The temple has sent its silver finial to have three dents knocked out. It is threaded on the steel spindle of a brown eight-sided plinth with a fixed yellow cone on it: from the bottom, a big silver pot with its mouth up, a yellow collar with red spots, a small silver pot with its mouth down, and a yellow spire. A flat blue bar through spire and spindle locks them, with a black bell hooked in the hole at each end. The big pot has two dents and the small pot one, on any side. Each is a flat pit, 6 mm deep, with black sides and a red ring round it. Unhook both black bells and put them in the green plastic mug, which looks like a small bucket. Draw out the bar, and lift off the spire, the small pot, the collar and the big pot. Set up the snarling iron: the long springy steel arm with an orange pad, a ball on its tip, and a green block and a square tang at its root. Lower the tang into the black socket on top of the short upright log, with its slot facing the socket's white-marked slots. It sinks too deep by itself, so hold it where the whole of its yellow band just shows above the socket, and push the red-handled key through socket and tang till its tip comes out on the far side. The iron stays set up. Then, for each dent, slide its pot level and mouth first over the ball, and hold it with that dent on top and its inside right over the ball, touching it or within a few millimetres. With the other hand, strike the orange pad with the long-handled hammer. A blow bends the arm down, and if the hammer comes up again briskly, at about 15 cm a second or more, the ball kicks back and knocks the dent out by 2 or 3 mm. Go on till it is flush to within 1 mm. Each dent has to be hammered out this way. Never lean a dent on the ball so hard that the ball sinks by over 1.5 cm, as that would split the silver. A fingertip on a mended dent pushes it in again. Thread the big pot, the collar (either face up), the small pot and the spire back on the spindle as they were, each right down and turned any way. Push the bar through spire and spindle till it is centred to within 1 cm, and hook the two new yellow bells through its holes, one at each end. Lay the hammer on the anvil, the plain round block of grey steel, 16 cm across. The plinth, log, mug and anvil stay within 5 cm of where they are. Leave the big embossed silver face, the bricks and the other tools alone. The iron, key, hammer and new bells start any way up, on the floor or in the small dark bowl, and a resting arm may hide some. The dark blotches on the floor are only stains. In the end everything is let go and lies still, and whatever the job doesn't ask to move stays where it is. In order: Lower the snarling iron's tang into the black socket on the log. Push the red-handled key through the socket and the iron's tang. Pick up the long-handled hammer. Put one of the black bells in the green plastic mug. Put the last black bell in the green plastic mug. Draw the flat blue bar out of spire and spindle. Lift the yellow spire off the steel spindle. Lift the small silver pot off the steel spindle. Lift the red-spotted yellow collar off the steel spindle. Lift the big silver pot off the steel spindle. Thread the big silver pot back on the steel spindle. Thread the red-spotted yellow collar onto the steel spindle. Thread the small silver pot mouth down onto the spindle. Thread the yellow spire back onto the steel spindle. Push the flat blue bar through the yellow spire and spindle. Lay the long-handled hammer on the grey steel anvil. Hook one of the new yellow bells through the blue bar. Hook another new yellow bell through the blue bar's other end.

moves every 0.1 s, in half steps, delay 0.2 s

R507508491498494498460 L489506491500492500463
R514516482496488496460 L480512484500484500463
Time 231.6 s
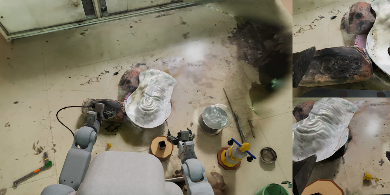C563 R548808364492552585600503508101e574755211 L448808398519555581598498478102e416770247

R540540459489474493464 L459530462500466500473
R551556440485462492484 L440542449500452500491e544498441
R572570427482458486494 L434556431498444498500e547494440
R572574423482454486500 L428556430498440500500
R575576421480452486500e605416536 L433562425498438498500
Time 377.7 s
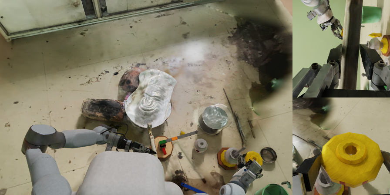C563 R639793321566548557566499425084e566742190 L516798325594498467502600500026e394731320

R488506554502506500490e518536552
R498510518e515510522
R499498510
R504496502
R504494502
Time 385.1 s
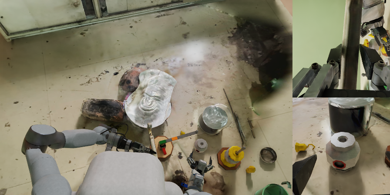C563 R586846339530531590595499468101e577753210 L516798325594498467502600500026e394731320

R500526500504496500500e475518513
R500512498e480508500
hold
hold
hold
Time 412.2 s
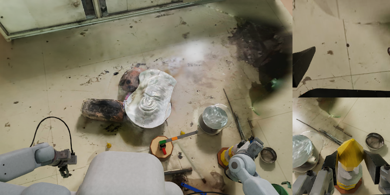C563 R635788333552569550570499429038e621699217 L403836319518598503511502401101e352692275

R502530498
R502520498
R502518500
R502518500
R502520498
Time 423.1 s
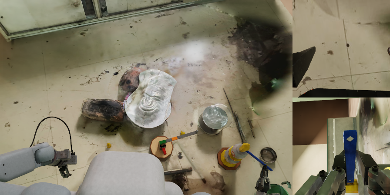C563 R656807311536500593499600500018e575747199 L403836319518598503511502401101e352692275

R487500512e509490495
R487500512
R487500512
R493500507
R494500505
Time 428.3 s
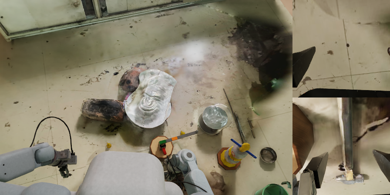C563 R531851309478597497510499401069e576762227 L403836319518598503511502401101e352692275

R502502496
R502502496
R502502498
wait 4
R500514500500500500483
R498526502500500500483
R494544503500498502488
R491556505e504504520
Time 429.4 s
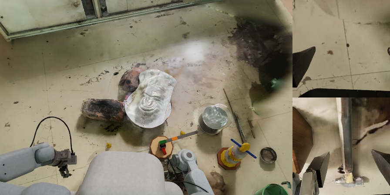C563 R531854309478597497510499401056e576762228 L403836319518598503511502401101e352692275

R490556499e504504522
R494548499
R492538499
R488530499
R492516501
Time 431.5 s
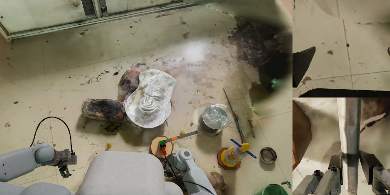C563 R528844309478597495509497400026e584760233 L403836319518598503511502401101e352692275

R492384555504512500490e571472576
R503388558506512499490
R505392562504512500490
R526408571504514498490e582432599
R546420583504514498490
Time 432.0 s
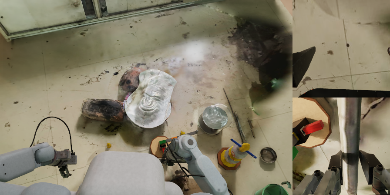C563 R527817321476597498496497400026e596754248 L403836319518598503511502401101e352692275

R562444587504514498490
R573462590504516498490
R585480591502516500490
R589488590502516500490
R591492588500516498490
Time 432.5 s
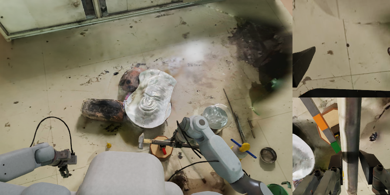C563 R541804342477597503484499401026e607743264 L403836319518598503511502401101e352692275

R588492586500516500490
R593494588502516498490
R592496586500516500490
R588496586500516500490
R590498584500516500490
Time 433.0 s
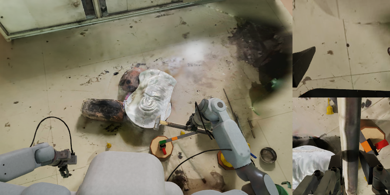C563 R562804362478597505472499404026e608739273 L403836319518598503511502401101e352692275

R590504580500516500490
R591506578500516500490
R595518570502518500490
R598528563502518500490
R596546545500518500490
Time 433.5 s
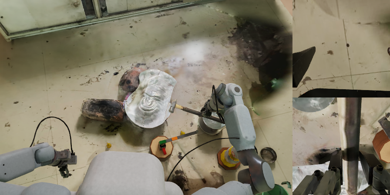C563 R584806382479597509460500408026e605737285 L403836319518598503511502401101e352692275

R595556537500520502490
R586570516498518502490
R581576503498518500490e471514526
R556560496500514500490e474516515
R530540497500510504490
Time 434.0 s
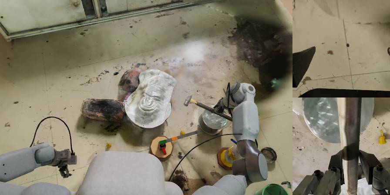C563 R607823389482598511448500415026e600736293 L403836319518598503511502401101e352692275

R516516500
R509498505
R501490510
R501492508
R501494506
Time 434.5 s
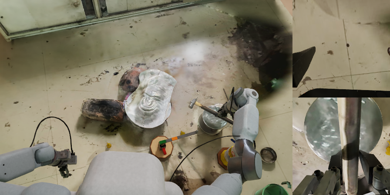C563 R611829388481598511444499417026e598738295 L403836319518598503511502401101e352692275

R503492506
R503494506
R500494504
hold
hold
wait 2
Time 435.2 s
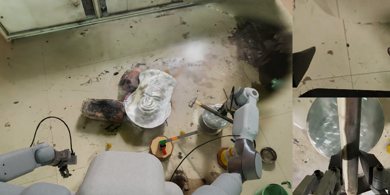C563 R610828389481597512444499417026e597738295 L403836319518598503511502401101e352692275

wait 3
R502512500
R506526501
R506542501
R506550503
R504542500
R504532498
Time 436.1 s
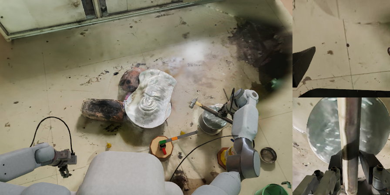C563 R612835389481597513444500417026e596738297 L403836319518598503511502401101e352692275

R502520500
R498514500
R498508500
R498504502
R498500502500500500525e490506503
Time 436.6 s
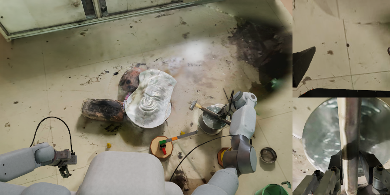C563 R613840388481597512444499417026e593737301 L403836319518598503511502401101e352692275

R496500502500498500525e492508501
R490502503500500502521
R494506497500500500507
R500504496
R502504496
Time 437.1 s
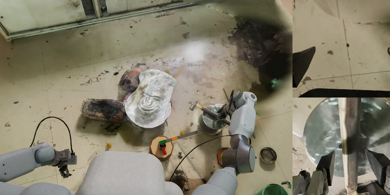C563 R612839389481597513444500417049e592738301 L403836319518598503511502401101e352692275

hold
R504490498
R504482498
R509462495
R511446493
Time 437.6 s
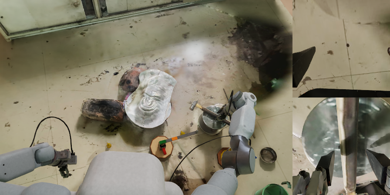C563 R613838389481597512444500417049e593738299 L403836319518598503511502401101e352692275

R512452497
R506466499
R500486498
hold
hold
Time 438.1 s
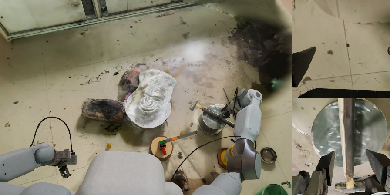C563 R615829387481597513444500417049e597738295 L403836319518598503511502401101e352692275

hold
R487498491500496504495
R478496484501490510495
R467498478504484518500
R459498473506480521500
R458506471509478523500
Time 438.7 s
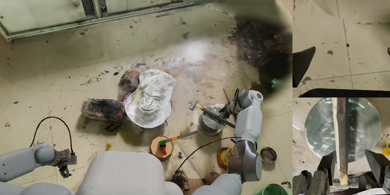C563 R610828385473595513450497413045e597739293 L403836319518598503511502401101e352692275

R457510477511478525500
R453524475506484519500
R444536470502488516500e469534493
R455528479501492510500e469532495
R456526485503498508500
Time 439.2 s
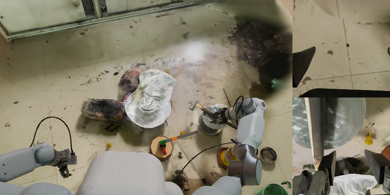C563 R598832378454588512467496406045e596742290 L403836319518598503511502401101e352692275

R454532481503496506500
R456530483500496504500
R456530485500496504500
R450534484500496504500
R456530483
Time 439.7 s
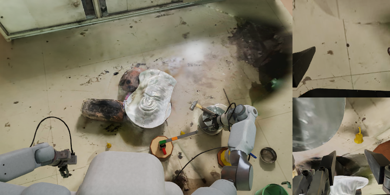C563 R588839374449585512470495405045e591749287 L403836319518598503511502401101e352692275

R462532484500496504500e473524489
R465534490e471522493
R460534488503500506500
R475532489
R481528492
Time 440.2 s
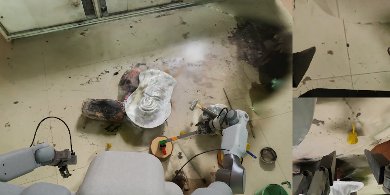C563 R578847371446584511472495404045e586754284 L403836319518598503511502401101e352692275

R481524494
R485522494
R489516495
R489514495500498502500
R492514497
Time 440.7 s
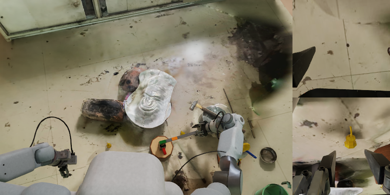C563 R575852370446583512472495404045e584756283 L403836319518598503511502401101e352692275

R490516497
R490514499
R490512499
R494506501
R496502502
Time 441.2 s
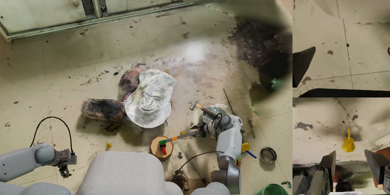C563 R573855369445583512472495404045e583756284 L403836319518598503511502401101e352692275

hold
hold
R496502500
R496502500
hold
hold
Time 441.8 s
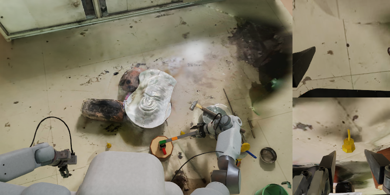C563 R573856369445583512473495404045e582756285 L403836319518598503511502401101e352692275

hold
R488514501502500500491
R478526504502500500491
R466540502498500500494
R464546504
R470538503
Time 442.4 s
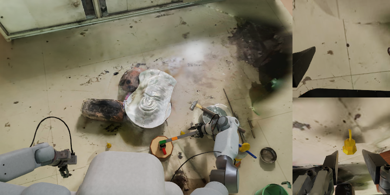C563 R569861370446583512473496404037e580756286 L403836319518598503511502401101e352692275

R478532501
R492518499
R496506498
R502500500500500500463
R502500500502500500463
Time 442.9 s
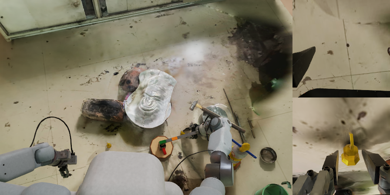C563 R564867371445583512473496404037e577756291 L403836319518598503511502401101e352692275

R502500500500500500475
R502500500500500500480
R502500500500500500480
R502500498500500500480
hold
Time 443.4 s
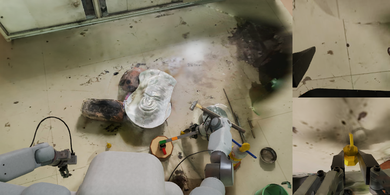C563 R564867371445583512473496404021e577756291 L403836319518598503511502401101e352692275

hold
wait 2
R510486499
R520472496
R534454498
R538444498
